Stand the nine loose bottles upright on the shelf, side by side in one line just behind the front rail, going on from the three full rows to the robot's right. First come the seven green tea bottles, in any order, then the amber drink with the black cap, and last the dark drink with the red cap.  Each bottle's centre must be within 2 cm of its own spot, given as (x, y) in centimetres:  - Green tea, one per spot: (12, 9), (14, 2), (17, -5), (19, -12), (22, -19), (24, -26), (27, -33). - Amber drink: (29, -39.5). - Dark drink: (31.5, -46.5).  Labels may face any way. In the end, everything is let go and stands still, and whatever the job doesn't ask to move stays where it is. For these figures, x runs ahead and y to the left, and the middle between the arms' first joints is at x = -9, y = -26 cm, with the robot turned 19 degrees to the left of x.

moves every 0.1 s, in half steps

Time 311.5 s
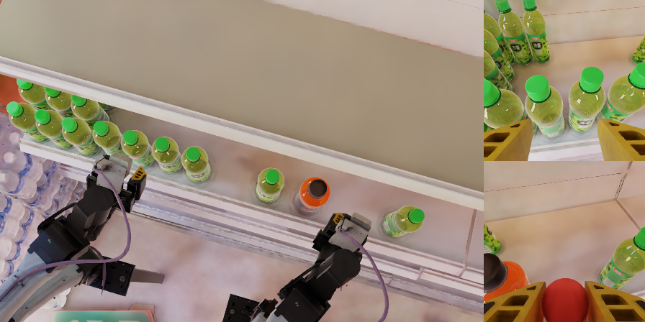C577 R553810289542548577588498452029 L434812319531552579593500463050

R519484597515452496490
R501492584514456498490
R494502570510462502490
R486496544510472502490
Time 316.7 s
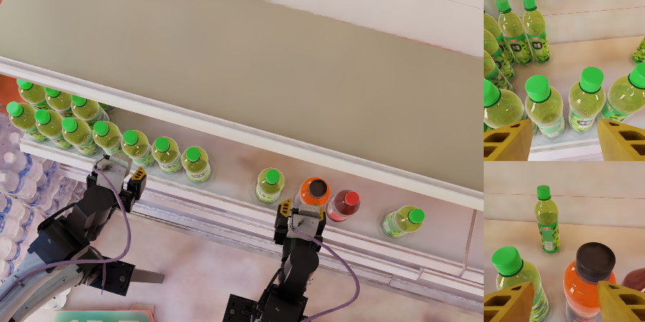C577 R524816297512534593599500487049 L434812319531552579593500463050

R426506545513488500500
R439508540511490501500
R448516536504492500500
R478514523
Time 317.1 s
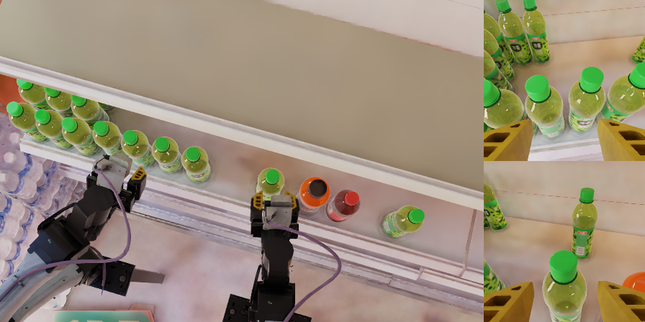C577 R511818302500531595600500500049 L434812319531552579593500463050

R500508515503506499500
R515504507504510500500
R515504505503508499500
R514508504500508500500
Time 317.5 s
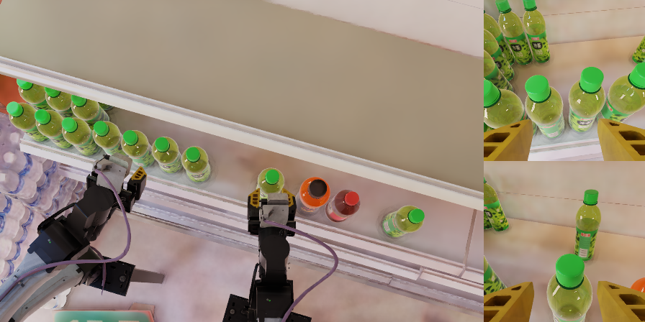C577 R509818303500530595600500500049 L434812319531552579593500463050

R512508503500508500500
R509508504
R508508502
R504504502
